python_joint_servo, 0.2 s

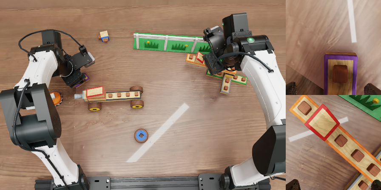R joints 5 98 85 -58 -3 -20, 396 -213 167, 35 4 -93, 40 -91 11, 58. L joints 9 116 81 -46 12 64, 410 279 44, 19 -20 -96, -82 -57 -5, 57. Camera 20 38 903, 33 -1 -94, -2 -100 0
right.servo_j([0.081, 1.717, 1.481, -1.010, -0.052, -0.349])
right.gripper.move(0.058)
left.servo_j([0.149, 2.028, 1.420, -0.811, 0.206, 1.114])
left.gripper.move(0.057)

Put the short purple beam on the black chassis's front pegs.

right.gripper.move(0.057)
left.servo_j([0.145, 2.080, 1.374, -0.789, 0.202, 1.101])
left.gripper.move(0.058)
